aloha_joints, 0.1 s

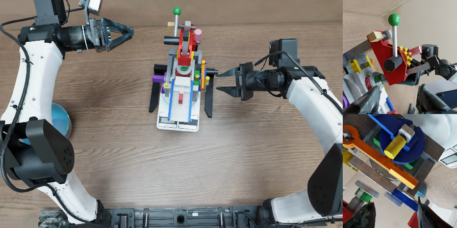R joints 1 99 71 -34 -52 81, 390 -122 191, 31 79 -53, -81 -7 -58, 35. L joints 6 117 108 -45 78 -7, 468 133 322, 23 -96 -17, -46 -26 85, 34. Camera 65 26 792, 35 0 -94, -3 -100 -1
[0.107, 2.035, 1.884, -0.777, 1.366, -0.127, 0.37, 0.014, 1.727, 1.243, -0.600, -0.916, 1.421, 0.38]

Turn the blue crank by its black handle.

[0.107, 2.035, 1.885, -0.779, 1.366, -0.127, 0.38, -0.101, 1.930, 1.212, -0.395, -1.193, 1.456, 0.39]
